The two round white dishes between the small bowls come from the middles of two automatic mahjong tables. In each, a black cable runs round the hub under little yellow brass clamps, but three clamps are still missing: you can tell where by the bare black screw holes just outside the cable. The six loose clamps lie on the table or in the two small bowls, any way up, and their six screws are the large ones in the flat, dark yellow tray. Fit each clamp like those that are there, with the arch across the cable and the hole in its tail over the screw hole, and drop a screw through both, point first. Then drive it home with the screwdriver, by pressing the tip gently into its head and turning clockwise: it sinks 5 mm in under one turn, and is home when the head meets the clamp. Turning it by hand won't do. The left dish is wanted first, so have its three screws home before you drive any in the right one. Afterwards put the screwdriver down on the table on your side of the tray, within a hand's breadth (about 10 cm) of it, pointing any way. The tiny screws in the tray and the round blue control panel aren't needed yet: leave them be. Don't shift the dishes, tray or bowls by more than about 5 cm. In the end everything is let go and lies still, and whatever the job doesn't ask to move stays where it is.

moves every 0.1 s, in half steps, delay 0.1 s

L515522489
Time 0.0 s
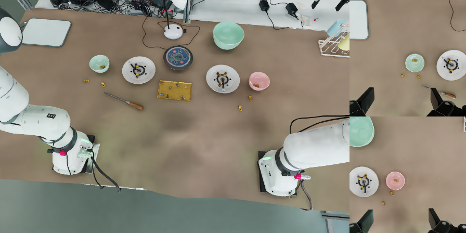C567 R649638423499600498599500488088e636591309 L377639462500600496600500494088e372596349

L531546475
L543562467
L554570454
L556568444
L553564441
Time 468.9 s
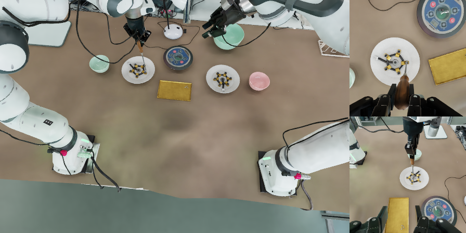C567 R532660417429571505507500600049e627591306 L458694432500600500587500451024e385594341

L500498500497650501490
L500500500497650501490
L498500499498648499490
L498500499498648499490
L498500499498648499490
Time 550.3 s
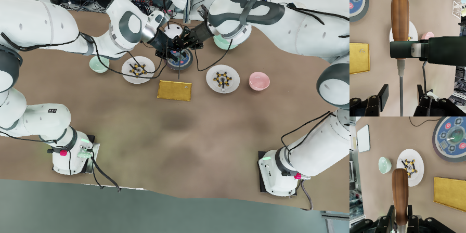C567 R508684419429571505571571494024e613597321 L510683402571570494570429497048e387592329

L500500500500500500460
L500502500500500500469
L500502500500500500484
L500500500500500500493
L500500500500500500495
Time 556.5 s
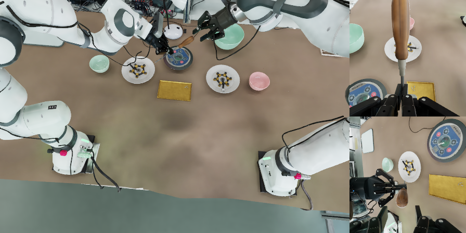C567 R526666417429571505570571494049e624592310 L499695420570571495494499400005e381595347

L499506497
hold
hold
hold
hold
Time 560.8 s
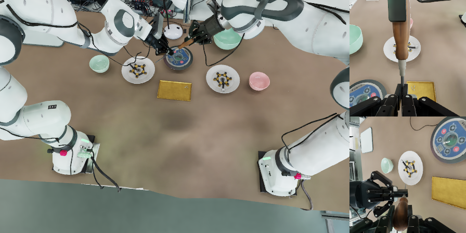C567 R516676419429570505570571495025e618594316 L499696419571571495492500400006e381596348

R502502494498500499476
R502502494498500499476
R502502494
R501502496
R501502496
R501502496
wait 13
L499500504500498500540
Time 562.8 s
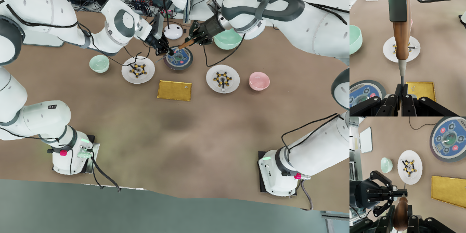C567 R517676418429570505570571494024e618594315 L499696419571571494492500400005e381596348

L499500504500498500540
L499500504500498500540
R500498506 L503500497500500500531
R500494511 L509498488500502500518
R499492513 L512498485500502500505
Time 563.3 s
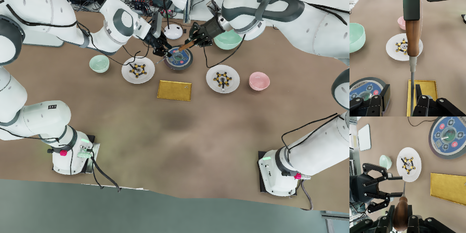C567 R517677416429570503570571494024e619594315 L498696421570571496494500400046e381596348

R499492513 L512498485
R499496513 L511500487
R499498513 L507500492
R498500512 L503502497
R496500509
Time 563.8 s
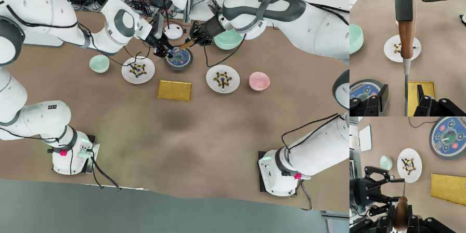C567 R517676417429570504570571494024e619594315 L499695419570571495493500400049e381596347

R495500507
R495500507
R494502504 L478482502
R494502504 L456460503
R495502502 L437440504
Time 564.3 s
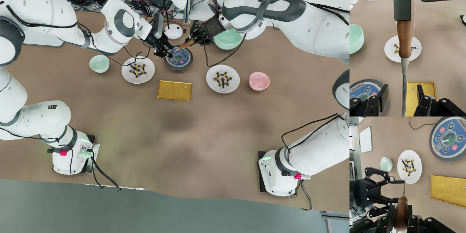C567 R517676418429570505570571494024e619594315 L499695420571571495494499400049e381595345

R495504502 L420428502
R497504503 L421432500505504504500
R507504505505494493490 L439428496507504505500
R517506506509488488490 L460420493505504504500
R525504507512484485490 L475410493504504501500
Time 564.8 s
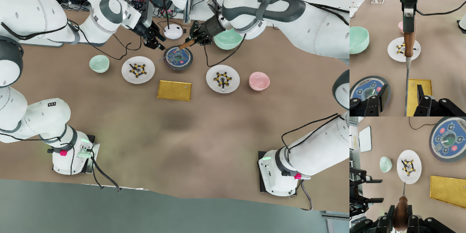C567 R518676418430572505572570497024e619594315 L489682421571571495495499400049e386592329

R521502506509488488490 L485424494
R533502504509486486490 L490416498
R544504504510482485490 L493410497
R553504501511480483490 L493400497
R546500498507482488490 L493416497
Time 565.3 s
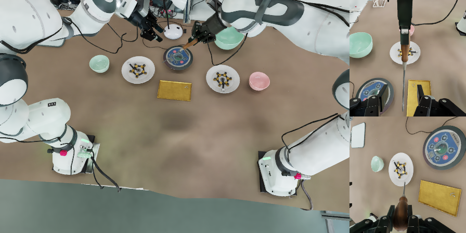C567 R522677420438578507578562508024e619594315 L487668421570571496494500400049e390592318

R563500496508476484490 L491444496
R581500495512470479490 L491474495
R571498493509474482490 L490492494
R580496492509472482490 L489496496
R590496489509470482490 L489496496
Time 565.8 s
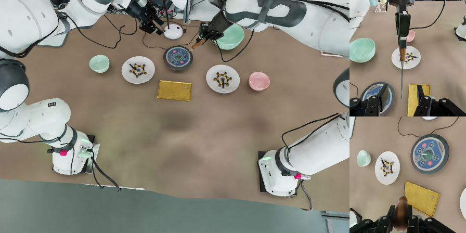C567 R532679423448585506584550521024e620594315 L488659421571570497495501400049e391592315

R582496486508472484490 L489496496
R590496487507470481490 L488498498
R597498488508468479490 L492498499
R589500485507470481490
R593500486505470482490
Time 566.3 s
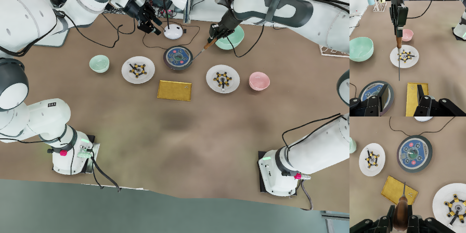C567 R547681425459591505585537537024e623593315 L486659420570571495494500400049e390592315

R599502487505468481490
R591500486505470482490
R596500485503468480490
R598500484503466480490
R584500483501470481490
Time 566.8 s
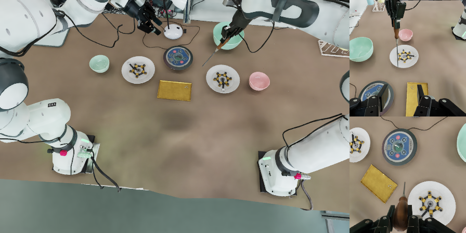C567 R563683427471596505582523553024e625593314 L486659420570571495493500400049e390592315

R587500484501468481490
R586500483499466480490
R575500484498468482490
R567498483498470484490
R558498484498472484490
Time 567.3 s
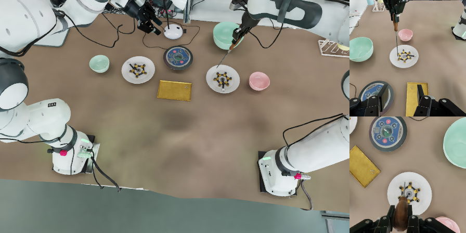C567 R577684428483599504574510566024e626593314 L486659420570571495493500400049e390592315

R552498481497474486490
R548498482496476488490
R537498482495482492490
R532498482495482492490
R531498482495480492490
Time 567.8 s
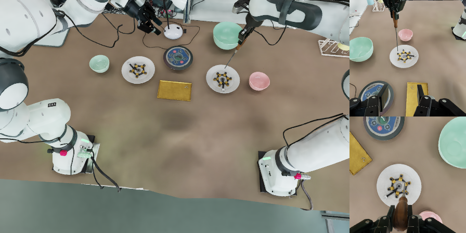C567 R584685429491600503567503574024e626593314 L486659420570571495493500400049e390592315

R532498482494478489490
R532498484494478489490
R532500484494480489490
R527500487493482491490
R520500486494446493490
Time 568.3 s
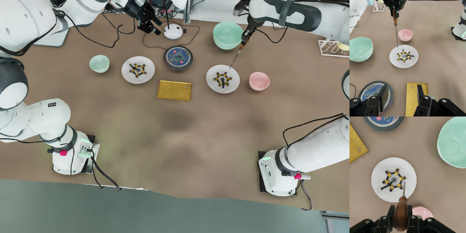C567 R588685428498600503560499580024e626593314 L486659420570571495493499400049e390592315

R514500486493406495490
R512500485493378495490
R512500485493368495490
R509502486493364495490
R509502486493360497490
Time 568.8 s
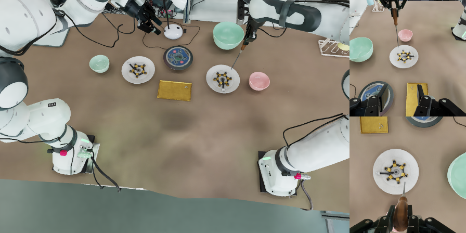C567 R589685428499600503502497600024e626593314 L486659420571571495493499400049e390592316

R509502486493360497490
R509502486494360498490
R507502488494360498490
R507502488494360498490
R506502485494402498490
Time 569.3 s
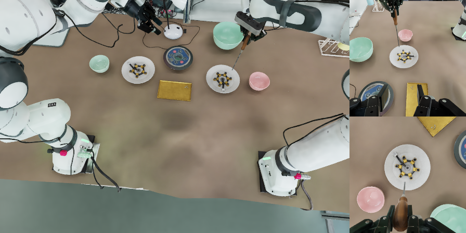C567 R589685428499600502423498564024e626593314 L486659420571571495493499400049e390592316

R506502485494442498490
R506502485494472498490
R506502485494484500490
R508502486494490500490
R509502486494492500490
